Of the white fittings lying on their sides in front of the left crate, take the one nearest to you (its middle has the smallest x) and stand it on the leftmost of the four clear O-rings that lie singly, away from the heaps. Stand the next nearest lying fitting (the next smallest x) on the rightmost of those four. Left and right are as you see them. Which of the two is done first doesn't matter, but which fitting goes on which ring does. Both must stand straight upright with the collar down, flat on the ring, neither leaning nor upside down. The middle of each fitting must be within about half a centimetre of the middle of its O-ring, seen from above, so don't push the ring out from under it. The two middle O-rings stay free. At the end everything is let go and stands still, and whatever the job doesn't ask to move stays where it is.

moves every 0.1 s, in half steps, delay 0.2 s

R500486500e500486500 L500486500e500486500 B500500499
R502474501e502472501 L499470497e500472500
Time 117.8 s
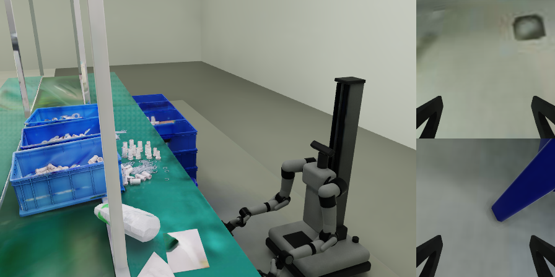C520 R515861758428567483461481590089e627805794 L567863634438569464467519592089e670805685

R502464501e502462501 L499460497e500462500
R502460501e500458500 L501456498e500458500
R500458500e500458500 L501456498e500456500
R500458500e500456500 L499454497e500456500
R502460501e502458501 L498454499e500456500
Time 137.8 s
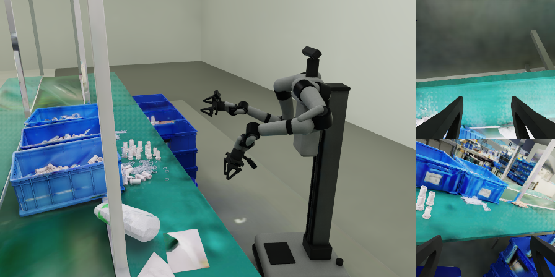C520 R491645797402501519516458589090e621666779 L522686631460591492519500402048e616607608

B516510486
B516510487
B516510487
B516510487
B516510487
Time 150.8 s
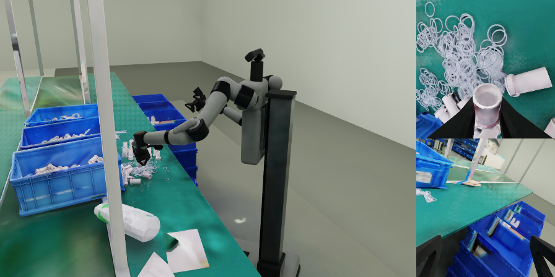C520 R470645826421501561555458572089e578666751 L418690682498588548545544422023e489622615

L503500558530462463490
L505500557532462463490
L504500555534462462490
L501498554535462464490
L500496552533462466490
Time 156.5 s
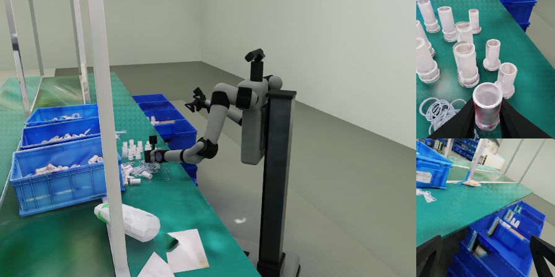C520 R470645826421501561555458572089e578666751 L425698725485536592599500516023e499649629

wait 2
L502502499
L503506497
L504506498
L504506498
L502504499499500498527
L500502500499500498527
L500500500499500498523
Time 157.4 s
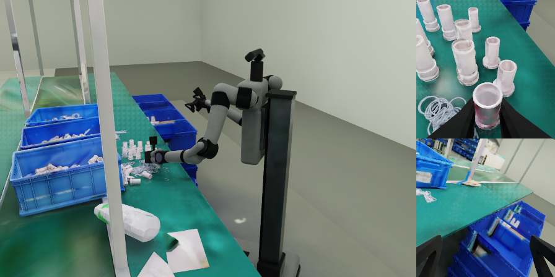C520 R470645826421501561555458572089e578666751 L425699725485536592599500516024e500649629

L502500499500500500505
hold
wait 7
L501486493
L503472486
L502464480496506506500
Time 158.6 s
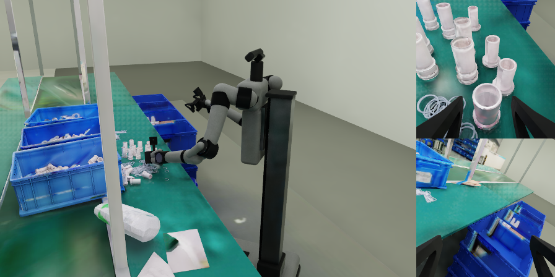C520 R470645826421501561555458572089e578666751 L426699725485536592599500516048e500649629

L499466472492512512500
L499468468484526524500
L499464468478536535500
L496460465478540540500
L499466461478540540500
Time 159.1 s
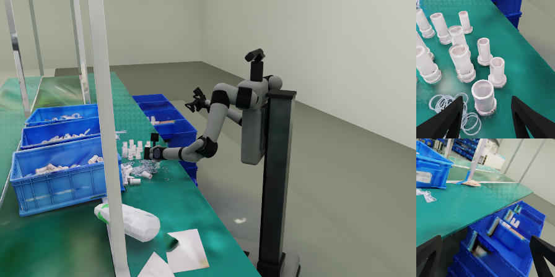C520 R470645826421501561555458572089e578666751 L427693719492542590599512503048e498644622

L499476452478538540500
L500480448477538538500
L497484441477538538500
L493482438477538538500
L491484432477538538500
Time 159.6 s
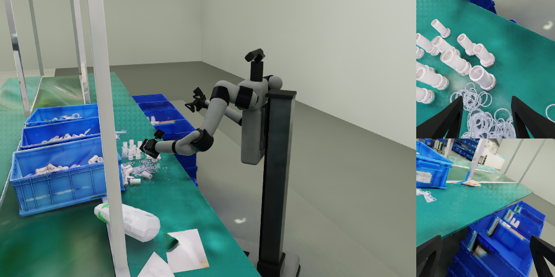C520 R470645826421501561555458572089e578666751 L428687710505557582586540467048e494635618

L493486431477538538500
L493488431477536538500
L493488433477536538500
L492490434477538538500
L492490436478538540500
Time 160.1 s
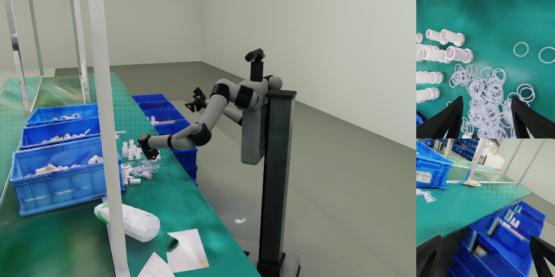C520 R470645826421501561555458572089e578666751 L428685693509576564547554430048e492626613

L491490443480536539500
L496492450479538537500
L502498458481540536500
L503500462481540536500
L503502471478538535500
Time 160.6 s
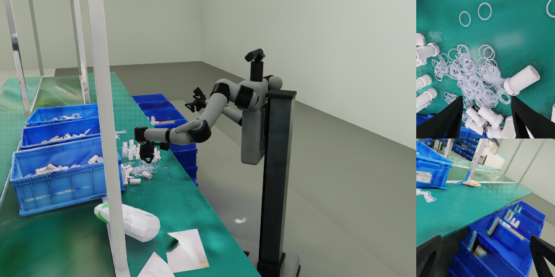C520 R470645826421501561555458572089e579666751 L426684678500588547505547412048e492622610

L503504477478538535500
L505504487480538535500
L505506491480538535500
L507508497482534529500
L505506502486528523500e509486485
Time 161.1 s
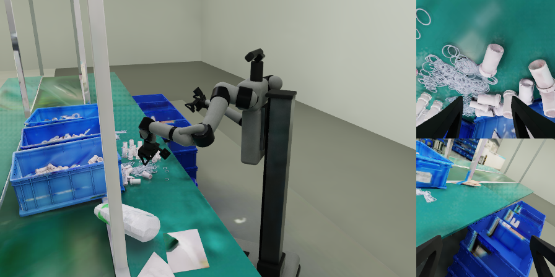C520 R470645826421501561555458572089e579666751 L425684670480593529457518412048e496626607

L503502503490522517500e502474484
L499498498491516515500
L493490499496508510500
L502494504
L502498504
